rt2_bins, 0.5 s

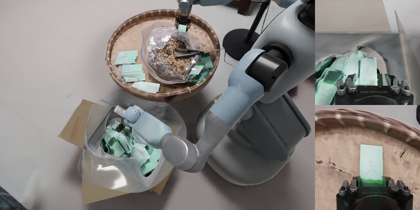R 605 -98 441, 13 -16 -98, -80 -60 -1, 52. L 395 576 293, 41 15 -90, 35 -94 0, 68. Camera -78 682 1406, 35 -29 -89, -65 -76 -1

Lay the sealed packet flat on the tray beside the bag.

0 128 128 128 128 128 128 143 128 128 128 128 128 128 87
